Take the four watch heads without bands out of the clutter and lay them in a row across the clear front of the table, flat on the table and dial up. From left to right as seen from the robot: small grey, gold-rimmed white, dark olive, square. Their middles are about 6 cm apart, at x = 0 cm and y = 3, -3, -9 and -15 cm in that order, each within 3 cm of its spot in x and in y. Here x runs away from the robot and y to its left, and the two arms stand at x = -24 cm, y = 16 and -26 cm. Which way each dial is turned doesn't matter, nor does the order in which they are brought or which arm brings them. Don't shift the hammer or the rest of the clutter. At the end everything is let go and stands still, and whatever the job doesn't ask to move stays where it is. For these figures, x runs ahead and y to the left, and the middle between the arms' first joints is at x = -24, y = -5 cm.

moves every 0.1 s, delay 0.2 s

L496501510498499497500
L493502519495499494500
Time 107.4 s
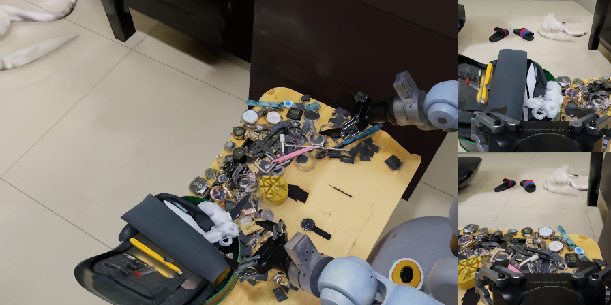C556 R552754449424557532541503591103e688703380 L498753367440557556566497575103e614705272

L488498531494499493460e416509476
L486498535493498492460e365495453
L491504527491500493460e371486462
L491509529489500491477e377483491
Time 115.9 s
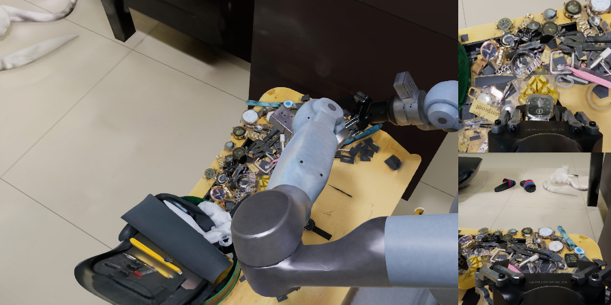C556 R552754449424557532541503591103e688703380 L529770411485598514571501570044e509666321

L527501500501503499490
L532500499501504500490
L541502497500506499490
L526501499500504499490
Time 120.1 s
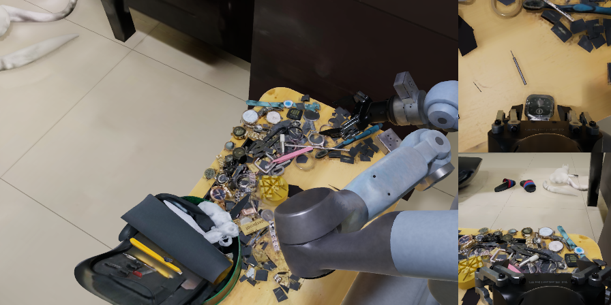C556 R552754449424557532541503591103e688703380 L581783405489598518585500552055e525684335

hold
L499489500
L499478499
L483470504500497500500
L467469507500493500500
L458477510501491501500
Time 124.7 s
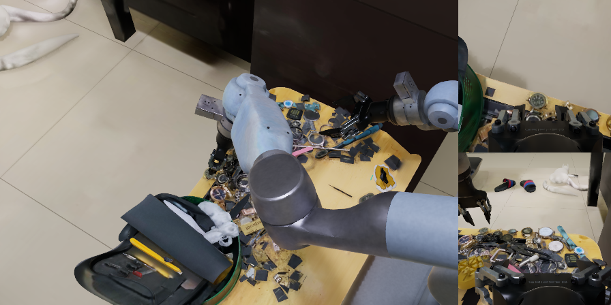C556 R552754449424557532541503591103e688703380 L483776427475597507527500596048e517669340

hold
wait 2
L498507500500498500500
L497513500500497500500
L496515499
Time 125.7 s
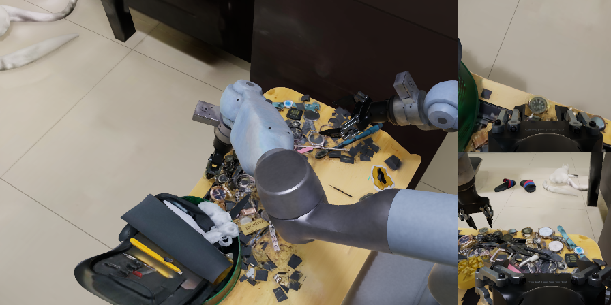C556 R552754449424557532541503591103e688703380 L482783428475597506525500597048e520671343

L498505499
L499502500500500500460
L500501499500500500460
L500500499500500500460
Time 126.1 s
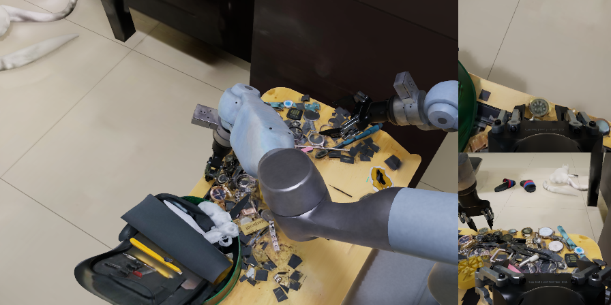C556 R552754449424557532541503591103e688703380 L481785428475597506525500597040e521672345

L499500499500500500460
L498500499500499500460
L498498499
L499496499
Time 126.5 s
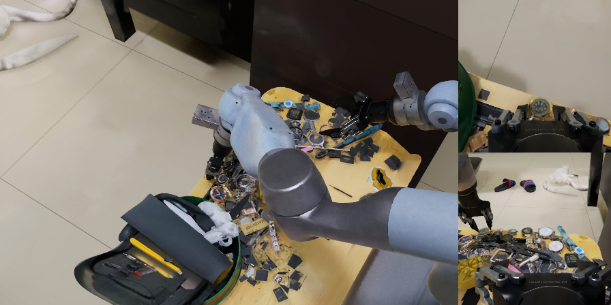C556 R552754449424557532541503591103e688703380 L481785428475597506525500597040e521672344

L499489499
L498483499
L499476500
L501471500e490496486
L501480501e494499490
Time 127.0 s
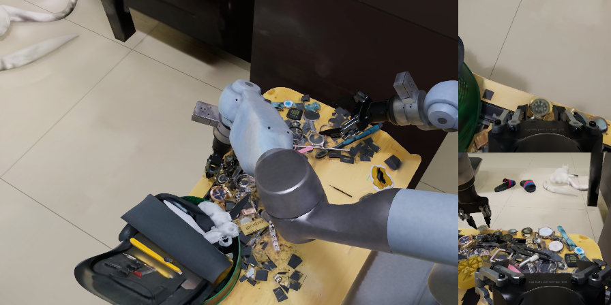C556 R552754449424557532541503591103e688703380 L482779427475597505524501597040e519671342

L501493502
hold
L499499498
L499499498
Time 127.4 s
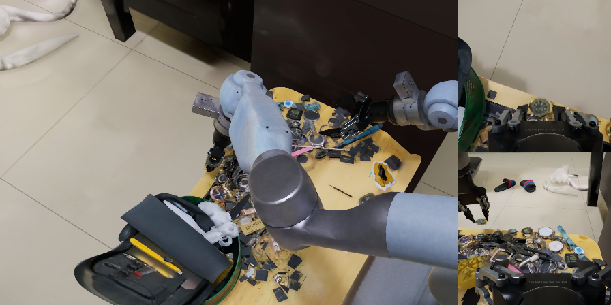C556 R552754449424557532541503591103e688703380 L482774428475597506525500597040e517670340

L499500498
hold
hold
hold
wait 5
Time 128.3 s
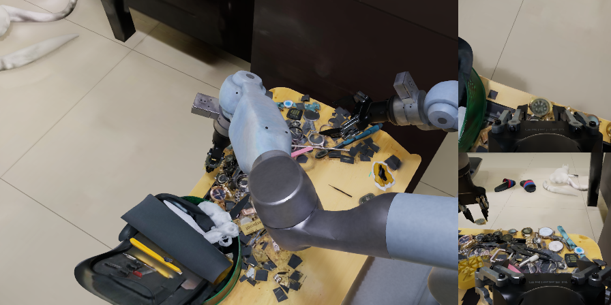C556 R552754449424557532541503591103e688703380 L482774427475597506524500597040e517670338

L509495493
L518490486
L526490482500504500490
L531492482501507499490
L529494481500507500490
L528497480500507500490
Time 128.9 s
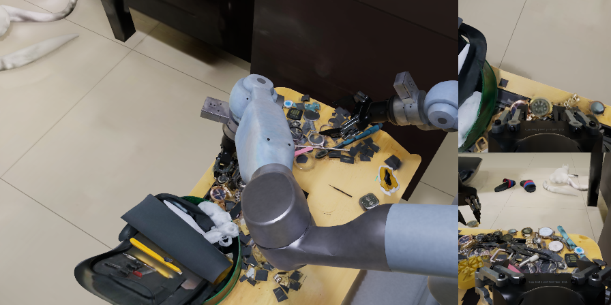C556 R552754449424557532541503591103e688703380 L490771420475597507527500596040e513670329

L531499480500507500490
L531500477500507500490
L521500487500505500490
L519500486500505500490
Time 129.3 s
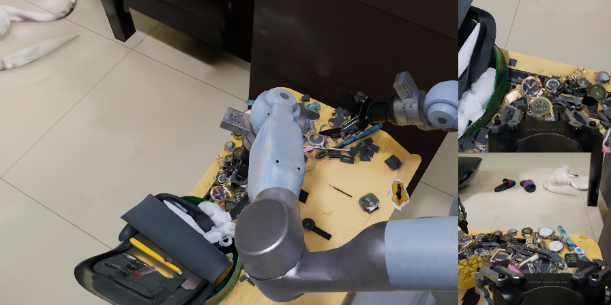C556 R552754449424557532541503591103e688703380 L501770411475597509535500594040e511670319

L524500482500506500490
L530503476499507500490
L520502486500504500490
L520501486500504499490
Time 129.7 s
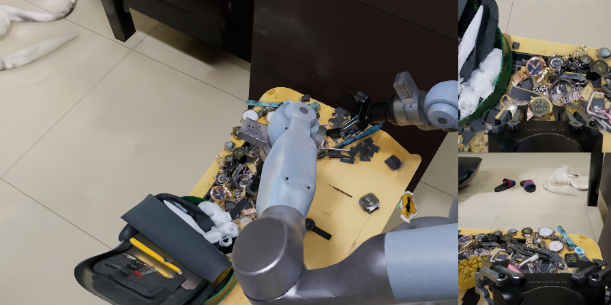C556 R552754449424557532541503591103e688703380 L509770404476596511542501591040e510670312

L523501481500506500490
L530503476500507500490
L521502485500504500490
L520501485500504500490
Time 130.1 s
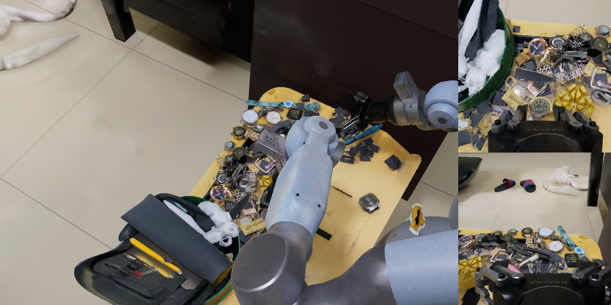C556 R552754449424557532541503591103e688703380 L518770396477596512548500588040e510670305

L524500481500506500490
L531503475499507499490
L520502486500504500490
L520501486500504500490
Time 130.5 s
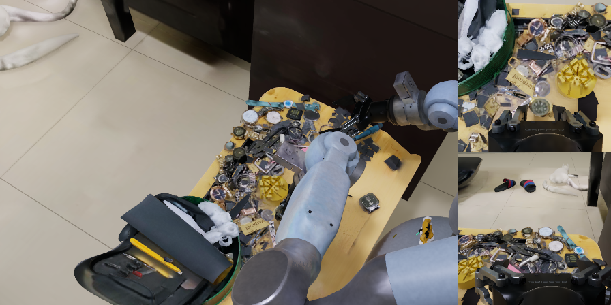C556 R552754449424557532541503591103e688703380 L527770389478597514553500585040e510670300

L524501481500506500490e499496491
L531503475499507499490e499496488
L519501485500505500490
L519501485500504500490
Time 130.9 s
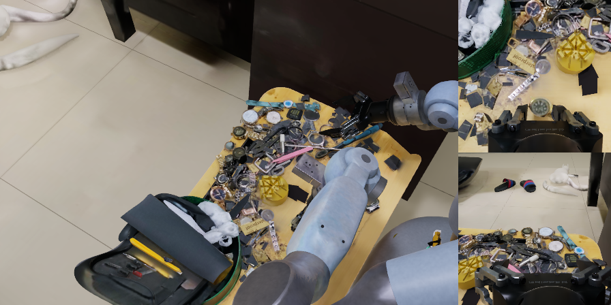C556 R552754449424557532541503591103e688703380 L536771382479597515559500581040e511670296

L524503480500505500490
L531505476499507499490
L530509477499507499490
L526512479500506500490
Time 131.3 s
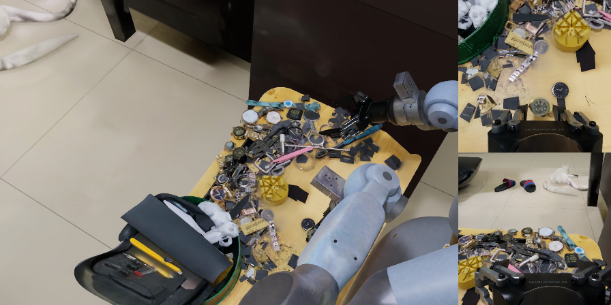C556 R552754449424557532541503591103e688703380 L546772374480596517565500576040e512671292

L522513482500504499490
L516514487
L509514493
L506513494
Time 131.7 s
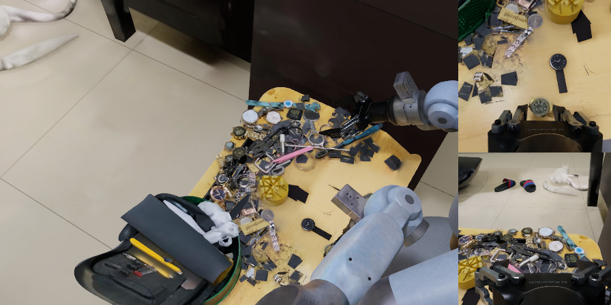C556 R552754449424557532541503591103e688703380 L553776368481597518569500573040e513673289

L506511496
L505508498
L504507499
L503507501
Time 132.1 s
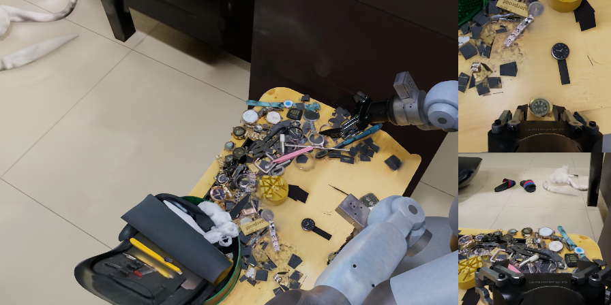C556 R552754449424557532541503591103e688703380 L554781366481597518568500573040e514675289

L503508500
L503508500
L503507500
L502504501
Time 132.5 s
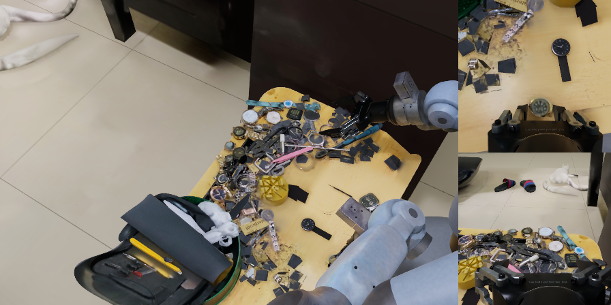C556 R552754449424557532541503591103e688703380 L555783366481597518568500573040e515676289

L501502501
L501501501
Le498499505
Le498499505
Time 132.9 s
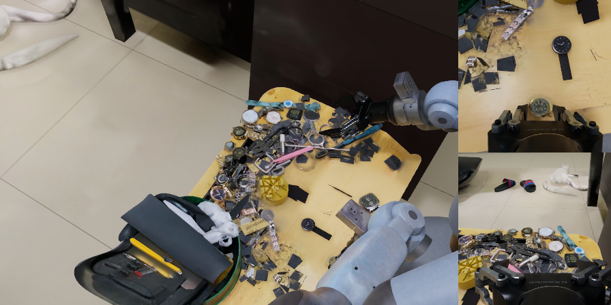C556 R552754449424557532541503591103e688703380 L555784365481597518568500573040e515676289

L501500502
L501500502
L502500501
hold
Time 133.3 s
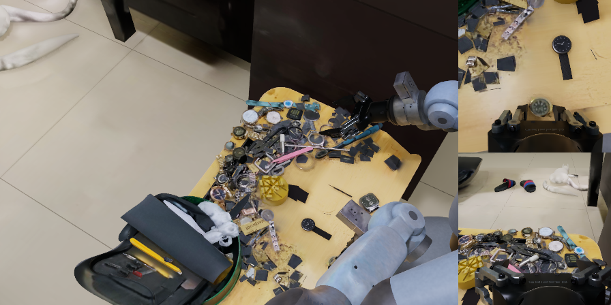C556 R552754449424557532541503591103e688703380 L555784366481597518569500573040e515676290

hold
L500500501500501500518
L500500501500501500518
L500500501500500500516
L501500500500500500506
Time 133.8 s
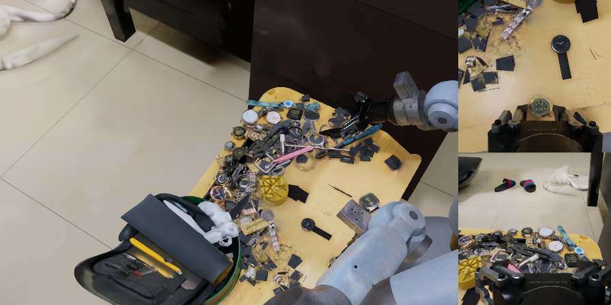C556 R552754449424557532541503591103e688703380 L555784366481597518569500572052e515676290

hold
hold
hold
hold
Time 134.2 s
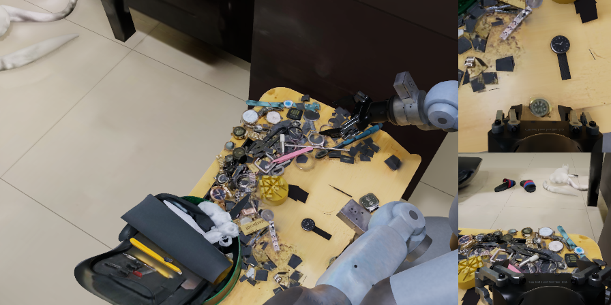C556 R552754449424557532541503591103e688703380 L555784366481597518569500572057e514675290

L500490500
L500480500
L492471511500504500500
L484468522501507500500
L475474530502508501500
L475485530501509501500
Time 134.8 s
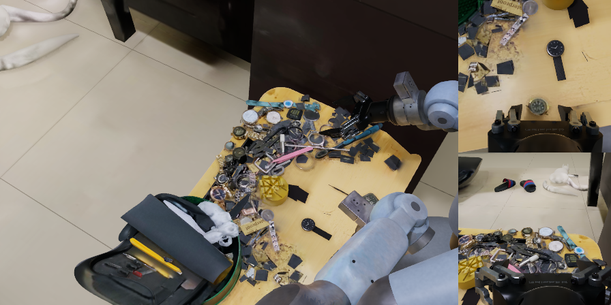C556 R552754449424557532541503591103e688703380 L554775369483597518573500568057e512671291

L474490530501509501500
L475492531502509501500
L473493531501509501500e496493508
L474494530501509501500e497495510
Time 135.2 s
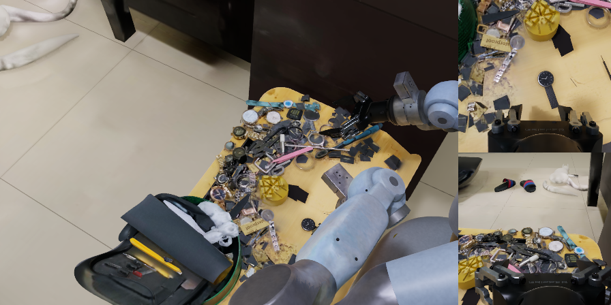C556 R552754449424557532541503591103e688703380 L545770381486597522582499557057e508665295

L474496531501508501500
L474498531501508501500
L473497531501508501500
L472498530501509501500
